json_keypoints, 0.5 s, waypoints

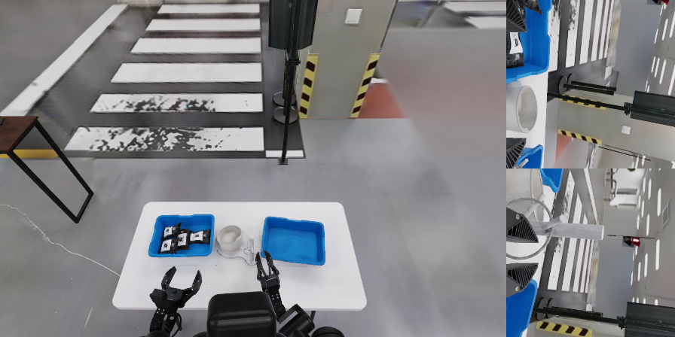R 448 -63 175, 97 25 -6, 26 -96 8, 27. L 365 244 241, 97 -21 -14, -19 -97 16, 108. Camera -65 -43 1342, 66 2 -75, 2 -100 -1
{"right": {"points": [331.8, -93.3, 181.9, 441.7, -40.5, 173.2, 453.7, -85.5, 176.9]}, "left": {"points": [248.5, 268.8, 258.5, 352.6, 181.6, 251.5, 376.6, 305.8, 231.4]}}

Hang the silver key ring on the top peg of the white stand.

{"right": {"points": [290.2, -100.7, 215.0, 400.0, -47.3, 206.0, 412.3, -93.5, 210.1]}}
